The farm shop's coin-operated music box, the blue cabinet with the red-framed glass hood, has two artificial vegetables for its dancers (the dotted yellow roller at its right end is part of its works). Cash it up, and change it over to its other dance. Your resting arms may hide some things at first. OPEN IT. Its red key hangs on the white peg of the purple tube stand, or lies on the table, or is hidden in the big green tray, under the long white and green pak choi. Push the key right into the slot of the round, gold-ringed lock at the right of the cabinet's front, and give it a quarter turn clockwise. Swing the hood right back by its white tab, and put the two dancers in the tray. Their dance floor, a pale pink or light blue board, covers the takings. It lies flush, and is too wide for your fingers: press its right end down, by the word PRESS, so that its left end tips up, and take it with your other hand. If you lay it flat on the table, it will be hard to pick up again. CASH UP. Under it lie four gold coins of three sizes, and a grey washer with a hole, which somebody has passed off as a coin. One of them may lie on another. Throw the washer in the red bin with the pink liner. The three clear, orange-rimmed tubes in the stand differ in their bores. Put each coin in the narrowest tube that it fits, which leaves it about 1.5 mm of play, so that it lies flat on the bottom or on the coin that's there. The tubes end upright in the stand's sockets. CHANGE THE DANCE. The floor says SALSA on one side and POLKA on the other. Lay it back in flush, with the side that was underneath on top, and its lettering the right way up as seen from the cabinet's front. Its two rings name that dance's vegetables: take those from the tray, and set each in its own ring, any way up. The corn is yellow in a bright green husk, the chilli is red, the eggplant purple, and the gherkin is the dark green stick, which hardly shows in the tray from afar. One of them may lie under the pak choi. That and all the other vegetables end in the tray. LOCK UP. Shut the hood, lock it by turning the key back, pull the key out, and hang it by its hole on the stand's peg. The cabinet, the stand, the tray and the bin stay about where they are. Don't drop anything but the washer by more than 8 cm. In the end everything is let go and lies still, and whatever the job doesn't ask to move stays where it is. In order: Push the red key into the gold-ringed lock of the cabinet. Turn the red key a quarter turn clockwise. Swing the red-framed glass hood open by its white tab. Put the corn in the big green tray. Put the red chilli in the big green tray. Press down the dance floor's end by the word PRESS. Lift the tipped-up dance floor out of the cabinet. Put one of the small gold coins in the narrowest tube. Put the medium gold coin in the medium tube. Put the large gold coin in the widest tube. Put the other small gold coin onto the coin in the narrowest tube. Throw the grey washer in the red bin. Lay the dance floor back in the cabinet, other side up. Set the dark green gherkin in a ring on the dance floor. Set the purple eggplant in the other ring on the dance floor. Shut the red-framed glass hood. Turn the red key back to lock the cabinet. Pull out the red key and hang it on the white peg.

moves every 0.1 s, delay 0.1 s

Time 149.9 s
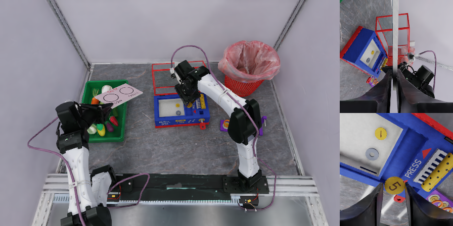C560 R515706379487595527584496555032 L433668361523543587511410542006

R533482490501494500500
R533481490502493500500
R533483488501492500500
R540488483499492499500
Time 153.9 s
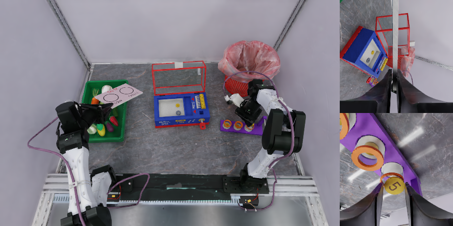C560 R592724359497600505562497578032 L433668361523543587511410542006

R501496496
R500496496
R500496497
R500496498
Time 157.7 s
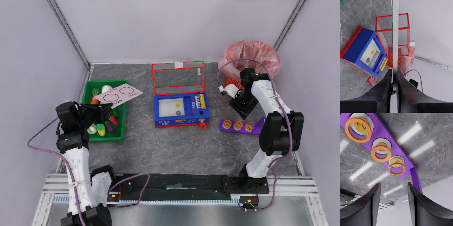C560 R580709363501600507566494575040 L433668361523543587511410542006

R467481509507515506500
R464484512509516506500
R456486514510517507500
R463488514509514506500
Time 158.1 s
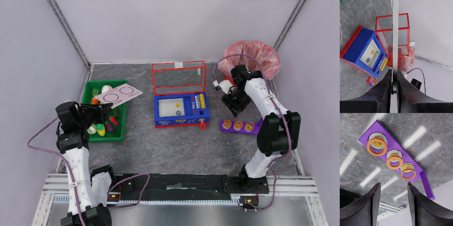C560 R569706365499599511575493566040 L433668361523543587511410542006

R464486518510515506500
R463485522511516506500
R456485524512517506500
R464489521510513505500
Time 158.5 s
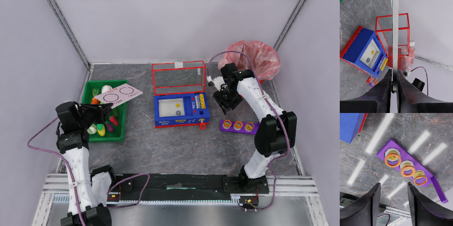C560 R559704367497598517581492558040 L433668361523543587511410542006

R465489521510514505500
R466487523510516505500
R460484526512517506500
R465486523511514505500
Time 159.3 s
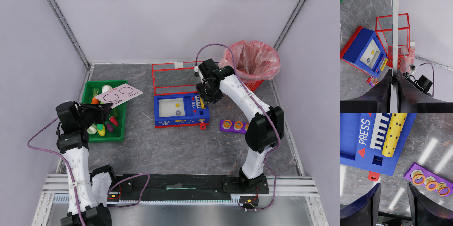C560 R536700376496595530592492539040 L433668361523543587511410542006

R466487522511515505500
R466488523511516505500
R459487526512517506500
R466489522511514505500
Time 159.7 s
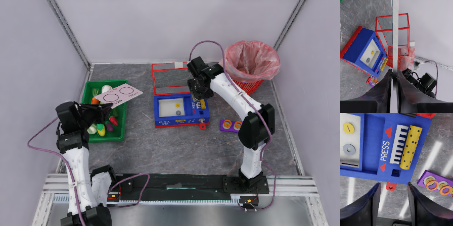C560 R523698381497593538596492526040 L433668361523543587511410542006

R469498521510514505492
R471505522511515505493
R464510526512516505495
R469507523511513505500
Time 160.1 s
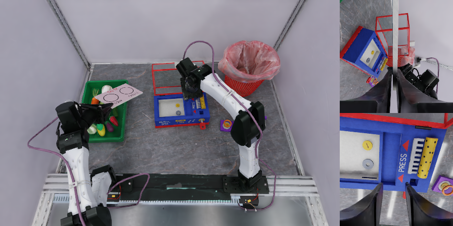C560 R514701384500591542598493516033 L433668361523543587511410542006

R470511523511512506500
R476512523512512506500
R477514524512511506500
R478518520510510504500
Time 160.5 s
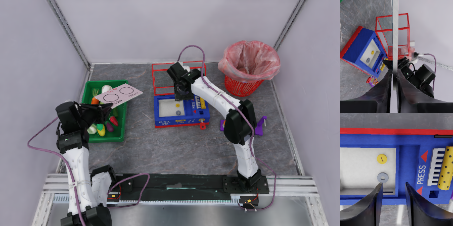C560 R507706387500588547600495508033 L433668361523543587511410542006

R485516514507507502500
R493516511505506501500
R498514510505505501500
R500514509505504501500
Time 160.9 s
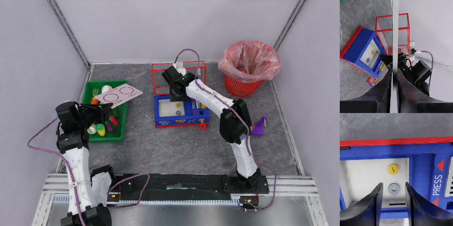C560 R502711390501587550600497503033 L433668361523543587511410542006

R500513508504503501500
R499511509504503501500
R498508509505503501500
R499510509504503501500
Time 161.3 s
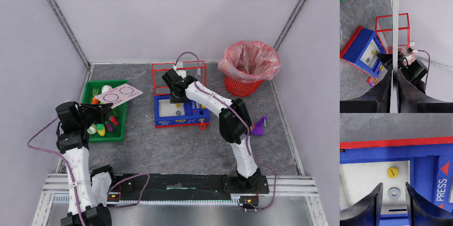C560 R502714390501586551600498502033 L433668361523543587511410542006

R500513507503503500500
R500510507503502500500
R500507507503502500500
R500505506503502500500
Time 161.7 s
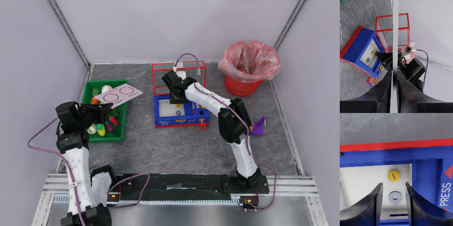C560 R501717391501586551600498502033 L433668361523543587511410542006

R500503506503502500500
R501503506503502500500
R501504505503502500500
R501503505502502500500
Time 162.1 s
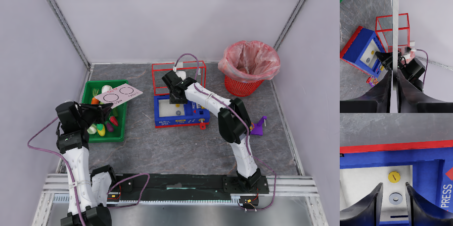C560 R501717391501586552600498502033 L433668361523543587511410542006

R501502504
R500499503
R500498502
R501498501
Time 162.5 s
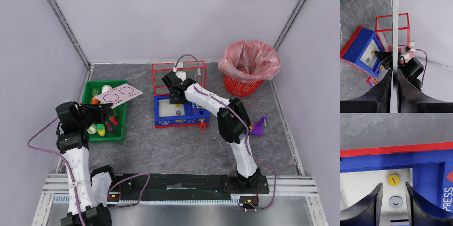C560 R501718392502585553600498500033 L433668361523543587511410542006

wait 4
R501502501
R501506501499500500500
R501506501
R500509499498500500500
R500512499497500500500
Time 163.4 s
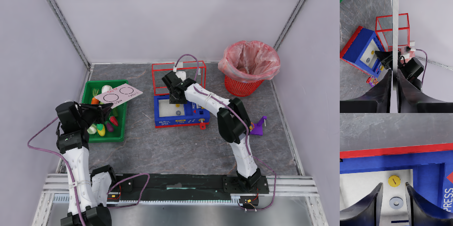C560 R501718392502585553600498500033 L433668361523543587511410542006

R499513498497500500500
R499514498496500500500
R499514498496500500500
R499512498496499500500
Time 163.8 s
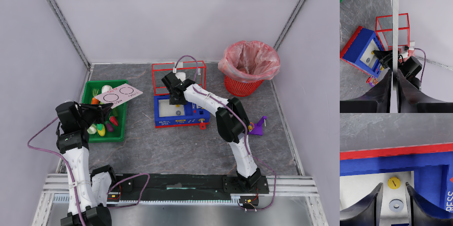C560 R501721392503585552600497500033 L433668361523543587511410542006

R499509498497499501500
R498505499
R498503499
R498503498
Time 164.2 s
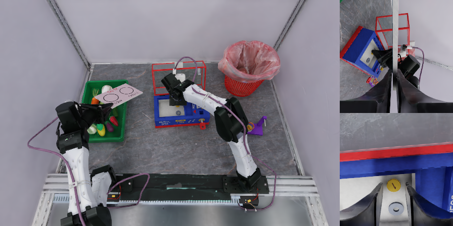C560 R501723392503586551600496500033 L433668361523543587511410542006

R499503499
R499503499
R500503499
R501502500
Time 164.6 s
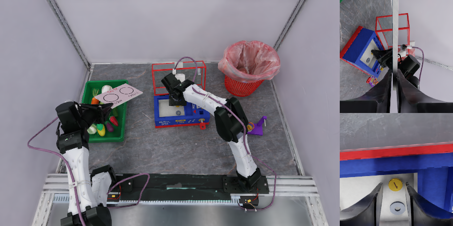C560 R500723392501587550600498500033 L433668361523543587511410542006

R501502500
R502502500
R501502500
R501502500500500499482
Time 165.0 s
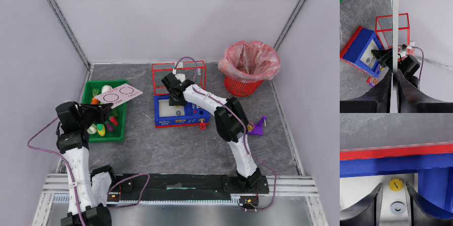C560 R500723392501587550600498500033 L433668361523543587511410542006

R502501500500500499482
R501501499500500499487
R500502499499500500494
R500501499499500500494
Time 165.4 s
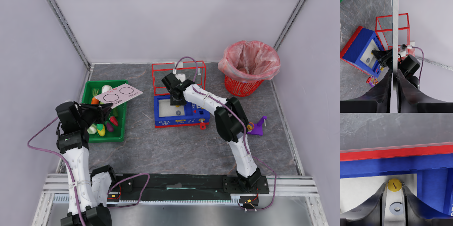C560 R501723392501587550600498500021 L433668361523543587511410542006

R500501499499500500494
R500480499500500500504
R500459498
R502441498
R502427500501500501500
R516438493499497500500
R532456484495494498500
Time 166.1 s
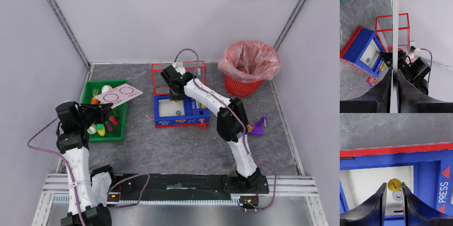C560 R500707393500586551600500501021 L433668361523543587511410542006

R543471478493492496500
R548472477494490497500
R546470477496488499500
R544472477497486500500
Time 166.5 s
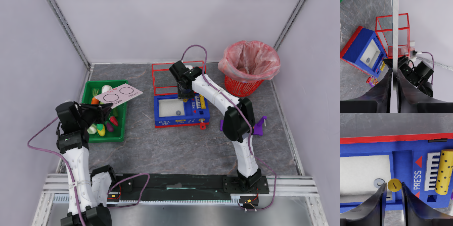C560 R514707388502591541600495505021 L433668361523543587511410542006

R532475482499488500500
R531480484499487500500
R531484484499487500500
R538488480497486500500
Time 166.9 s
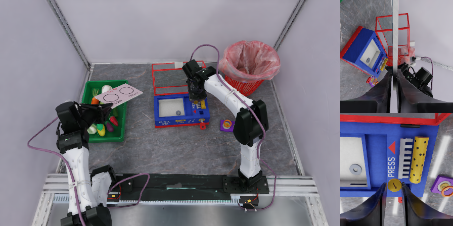C560 R525706382501594535599494515021 L433668361523543587511410542006

R531484487500489501500
R530483488501488502500
R530486487501487502500
R536491483499485502500
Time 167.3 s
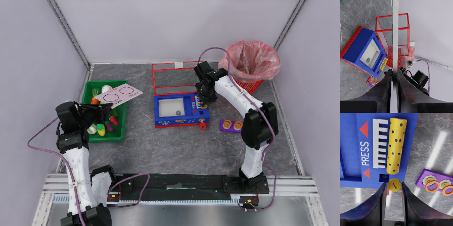C560 R537708377499596529597494523021 L433668361523543587511410542006

R529489488501488502500
R528490490501487502500
R527493489501486501500
R533497485500486501500
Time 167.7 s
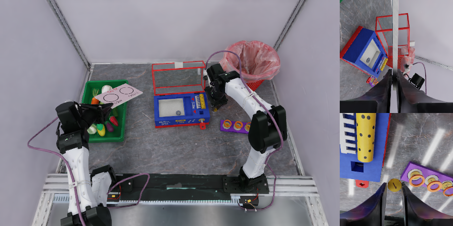C560 R547709374498597525595495529021 L433668361523543587511410542006

R528495488501488501500
R528495489501488501500
R528496490501486501500
R534500487500486501500
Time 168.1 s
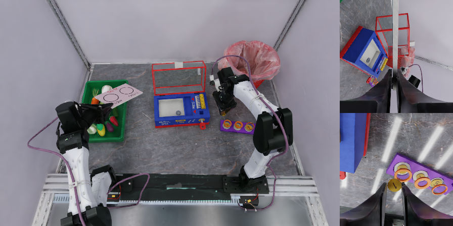C560 R559713369497598519592496538021 L433668361523543587511410542006

R528498489501488501500
R526498490501487500500
R523497491501487501500
R525498490501487501500
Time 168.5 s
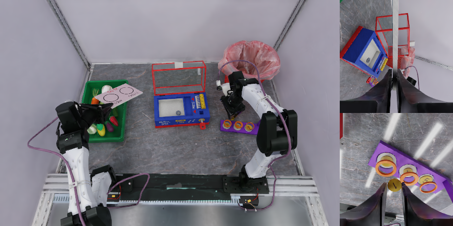C560 R569717365496599513589497546021 L433668361523543587511410542006

R525497491501489501500
R517495493502490501500
R508496497503491501500
R502498498504493501500
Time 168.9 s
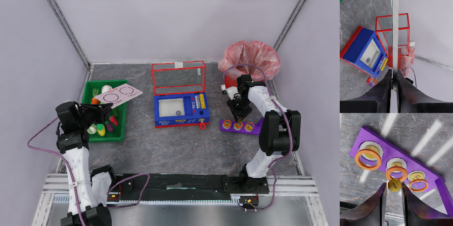C560 R577720362496599510586499551021 L433668361523543587511410542006

R500499499504495501500
R500499500504496501500
R500498501504497502500
R500499501504497502500
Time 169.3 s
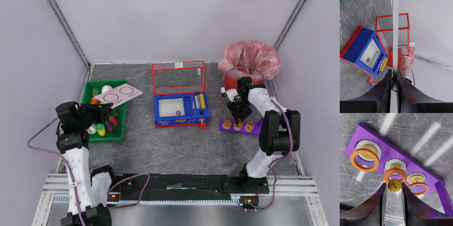C560 R577722361496599509585498553021 L433668361523543587511410542006

R500500501504497502500
R499499501503497501500
R498496501503497501500
R498494501503498501500
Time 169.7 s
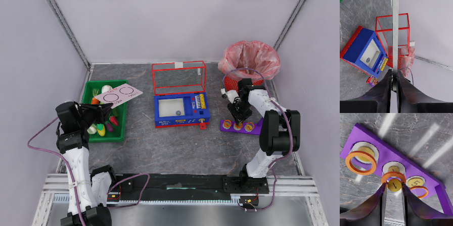C560 R578725361496599511584498554021 L433668361523543587511410542006

R498494500502498501500
R498494499502498501500
R498494499502498501500
R498494499502498501500
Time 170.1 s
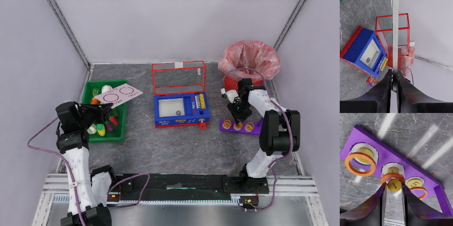C560 R578725362496599511584498554021 L433668361523543587511410542006

R498493500
R498493501
R499495500
R499498499
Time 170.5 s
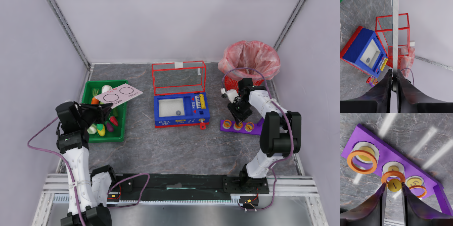C560 R578723362495599513583497555021 L433668361523543587511410542006

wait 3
R499502499
R498504499498500499500
R499506499497500499500
R500508498496500498500
R500508498496500498500
R500508499497500498500
R500508499497500498500
R500508499497501498500
R500508498497501498500
R500508498497500499500
R500507498497500499500
R501505498
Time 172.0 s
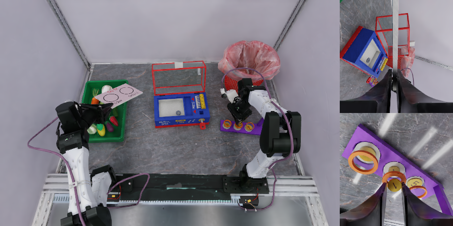C560 R577724361495599511583498556021 L433668361523543587511410542006

R501503499
hold
hold
hold
R500500500500501500514
